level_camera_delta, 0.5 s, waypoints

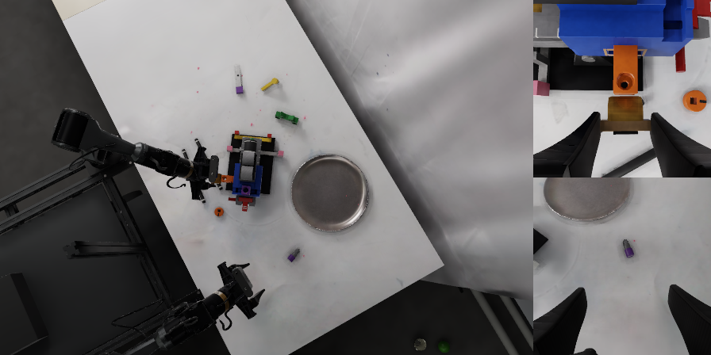R -38 1239 -90, 57 74 35, 53 0 -85, 77. L -173 1358 222, 45 89 -4, -10 1 -99, 45. Camera 1442, 0 99 16, 100 0 0

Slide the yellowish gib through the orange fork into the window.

R496508496497500504501 L506500500500500500487
